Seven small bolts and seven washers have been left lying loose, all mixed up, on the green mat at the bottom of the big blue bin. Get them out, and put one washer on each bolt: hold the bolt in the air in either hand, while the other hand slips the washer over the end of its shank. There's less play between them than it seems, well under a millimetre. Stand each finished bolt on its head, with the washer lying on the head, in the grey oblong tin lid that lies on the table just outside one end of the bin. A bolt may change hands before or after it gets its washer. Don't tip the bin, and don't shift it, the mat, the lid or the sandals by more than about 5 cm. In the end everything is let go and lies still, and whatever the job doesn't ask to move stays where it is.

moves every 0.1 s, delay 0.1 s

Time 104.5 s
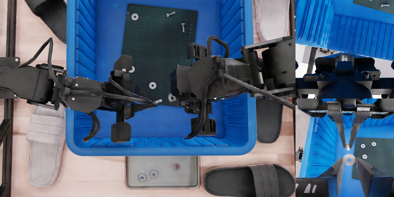C586 R507654260439578486500518598020 L500664257589544490502518598010

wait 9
R498500500500500501490
R494503499500500505490
R490507499500501508490
R489509499500502510490
R491508500500502509490
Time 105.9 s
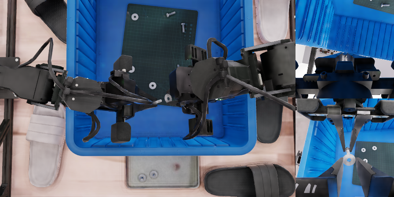C586 R505655260433573487500518598020 L500664257589544490502518598010

R494505500500502507490
R497502500500501503490
hold
hold
hold
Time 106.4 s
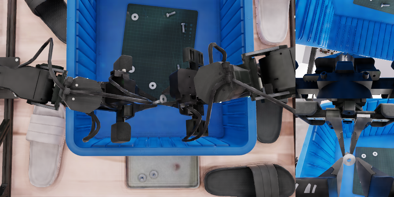C586 R502657260427568488500517598020 L500664257589544490502518598010

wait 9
R501502500
R501503498
R500503499499499500490
R499501499
R499501500
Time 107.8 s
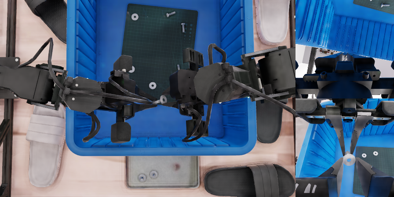C586 R502658260427568488500518598020 L500664257589544490502518598010

R499502499
R499502499
R498502499
R498502500
R499502500
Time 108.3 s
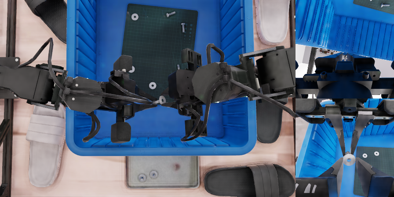C586 R502659259428568487500518598020 L500664257589544490502518598010

R499502500
R499502500
hold
hold
hold
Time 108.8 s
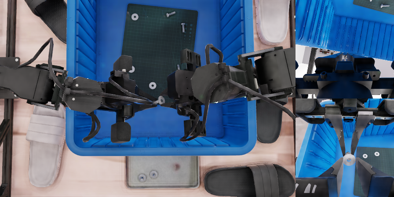C586 R501659259427567487500518598020 L500665257589545490502518598010

R500500500
R500500500
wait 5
R500499500
R499500500
R498499500
R497500500500500499490
R498501499500500498490
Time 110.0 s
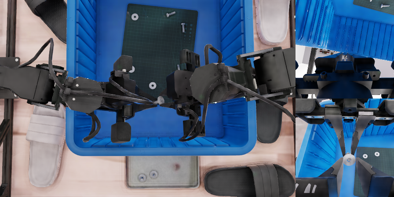C586 R501660259428568487500518598020 L500664257589545490502518598010

R498501499501500495490
R499502499502500492490
R499501500502500490490
R498501500502500489490
R498501500501500493490
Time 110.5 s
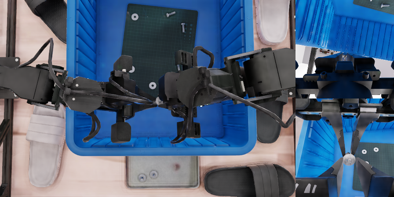C586 R500661259436576489502516599020 L500664257589545490502518598010

hold
hold
hold
R500499500500500500514
R500499500500500500505
hold
